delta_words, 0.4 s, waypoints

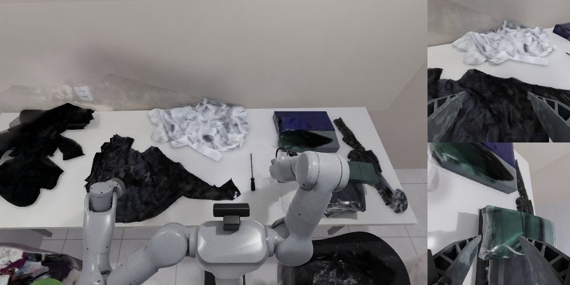R 414 1053 573, 65 65 39, 72 -69 -7, 49. L -359 1040 551, 32 57 76, 93 -1 -38, 83. Camera 1247, -2 83 56, 100 2 0

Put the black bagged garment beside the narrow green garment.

R left 5 up 6 near 2 tipaway 0 open 1
